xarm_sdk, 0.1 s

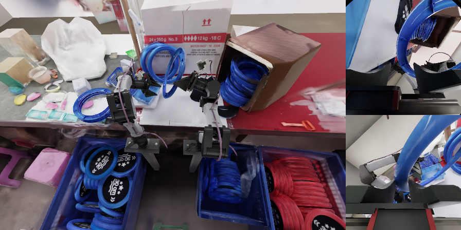R 223 -27 345, 35 91 22, 81 -17 -56, 36. L 295 105 203, 37 -80 -48, 18 -44 88, 70. Camera -308 -52 866, 53 6 -85, 5 -100 -4
right.set_servo_cartesian([222.5, -27.1, 345.0, -68.7, -53.1, -38.1])
right.set_gripper_position(350)
left.set_servo_cartesian([294.6, 105.2, 203.4, 118.4, -0.8, 24.2])
left.set_gripper_position(685)

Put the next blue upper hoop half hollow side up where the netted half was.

right.set_gripper_position(0)
left.set_servo_cartesian([302.0, 86.4, 194.2, 118.7, -0.1, 24.4])
left.set_gripper_position(681)
